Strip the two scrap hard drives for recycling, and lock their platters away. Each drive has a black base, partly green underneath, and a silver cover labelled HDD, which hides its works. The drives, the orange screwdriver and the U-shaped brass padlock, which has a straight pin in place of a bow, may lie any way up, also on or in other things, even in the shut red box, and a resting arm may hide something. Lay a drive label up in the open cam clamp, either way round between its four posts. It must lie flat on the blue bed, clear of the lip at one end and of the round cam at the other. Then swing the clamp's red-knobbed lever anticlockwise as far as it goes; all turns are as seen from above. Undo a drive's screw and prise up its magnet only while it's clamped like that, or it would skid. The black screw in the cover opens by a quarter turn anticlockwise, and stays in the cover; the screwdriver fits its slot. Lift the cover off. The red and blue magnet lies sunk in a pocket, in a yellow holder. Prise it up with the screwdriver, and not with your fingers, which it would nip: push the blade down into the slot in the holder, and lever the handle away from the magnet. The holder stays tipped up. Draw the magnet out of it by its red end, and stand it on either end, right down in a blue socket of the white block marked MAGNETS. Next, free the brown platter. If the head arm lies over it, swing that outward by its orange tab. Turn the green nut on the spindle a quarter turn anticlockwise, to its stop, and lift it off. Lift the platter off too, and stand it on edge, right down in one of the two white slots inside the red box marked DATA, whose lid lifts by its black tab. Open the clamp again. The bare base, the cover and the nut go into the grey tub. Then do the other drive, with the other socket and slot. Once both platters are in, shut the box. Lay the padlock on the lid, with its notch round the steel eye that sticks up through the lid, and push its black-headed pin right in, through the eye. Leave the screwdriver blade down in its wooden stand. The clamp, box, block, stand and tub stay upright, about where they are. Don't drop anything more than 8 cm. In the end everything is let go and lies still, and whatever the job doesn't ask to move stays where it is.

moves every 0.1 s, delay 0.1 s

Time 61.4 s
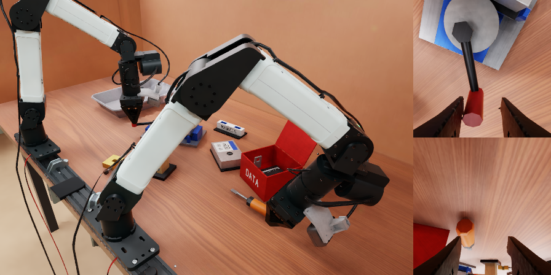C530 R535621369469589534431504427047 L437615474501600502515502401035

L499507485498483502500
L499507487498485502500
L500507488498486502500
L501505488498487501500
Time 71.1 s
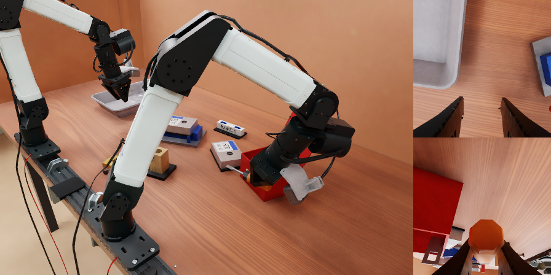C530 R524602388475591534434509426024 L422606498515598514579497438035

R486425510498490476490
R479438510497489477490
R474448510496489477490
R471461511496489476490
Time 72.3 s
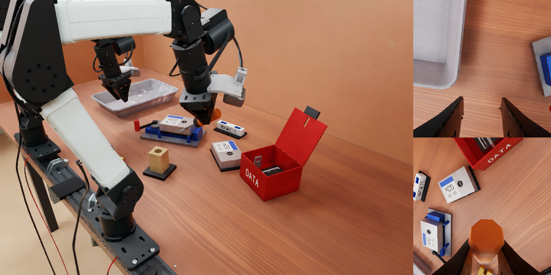C530 R496579406524592530488534407024 L422606498515598514579497438035

R482493505497495475490
R484492506497496474490
R485491506498496473490
R487494507497496473490
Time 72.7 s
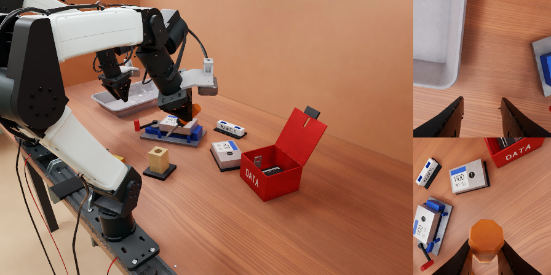C530 R485580412539586533510531406024 L422606498515598514579497438035

R489497509496497472490
R489497510497497472490
R489495511499497471490
R489493511501496471490
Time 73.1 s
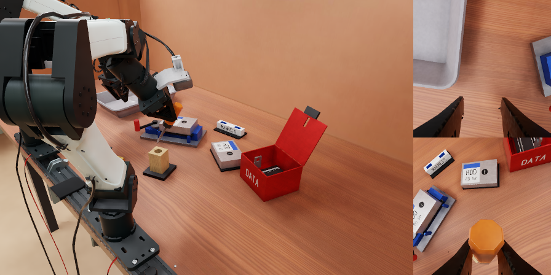C530 R475583417553578535530521407024 L422606498515598514579497438035

R489491512502496470490
R490492512503496471490
R492491512504496474490
R496490510505497478490
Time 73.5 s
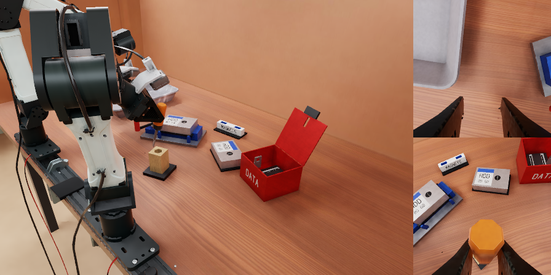C530 R467586422565565540545510411024 L422606498515598514579497438035

R501492507505499483490
R504495504505501486490
R505497502504501489490
R504497502504501491490
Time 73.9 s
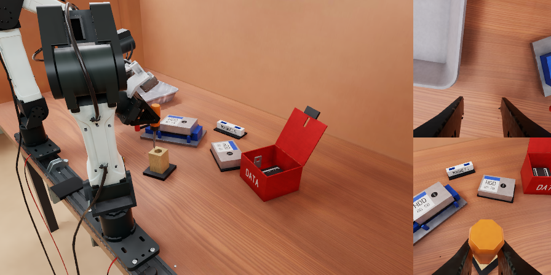C530 R465588423570557543549506413024 L422606498515598514579497438035

R504496502504501492490
R503497502504501492490
R503497502503500492490
R503496502503500492490
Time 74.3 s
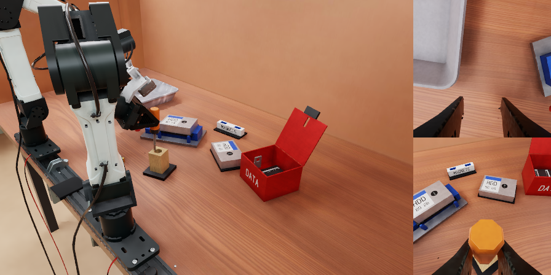C530 R464590424571554544550505414024 L422606498515598514579497438035

R505494501503501493490
R505494500502501494490
R504493500502501496490
R504491501503501496490
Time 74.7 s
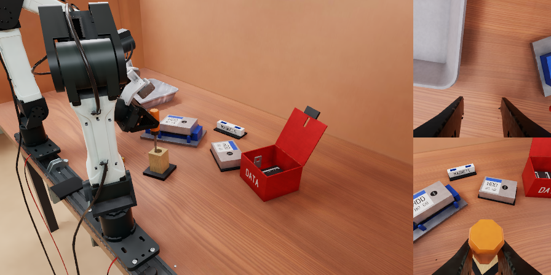C530 R464591424573552545550504414024 L422606498515598514579497438035

R504491501503501496490
R504491501503501496490
R504492501503501496490
R503493501502501497490
R502495500
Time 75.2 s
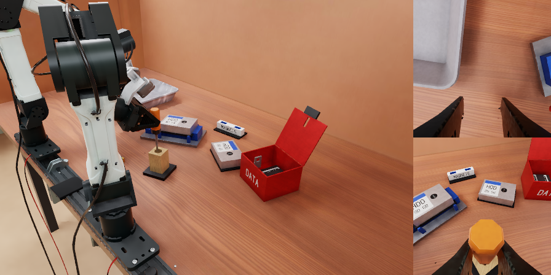C530 R465590424574550545550504413024 L422606498515598514579497438035

R501496500
R500497500
hold
hold
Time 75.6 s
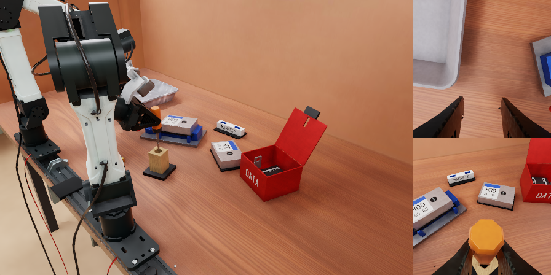C530 R465589424575549545550504413024 L422606498515598514579497438035

R499498501
R499498501
R499498502
R499498502
R499498501
R499498501
R499498502
R499499502
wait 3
R499508500496499499490
R499515500492499497490
R499523500491500496490
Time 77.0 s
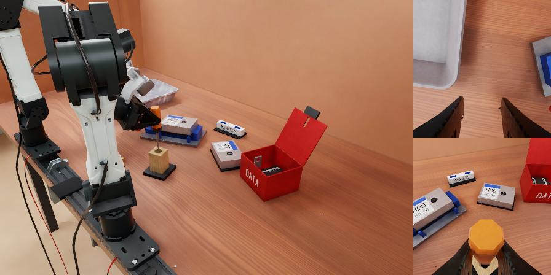C530 R465590425575549544550503413024 L422606498515598514579497438035

R499528500491500496490
R499529500497501499490
R500528498502501501490
R502528493502501501490
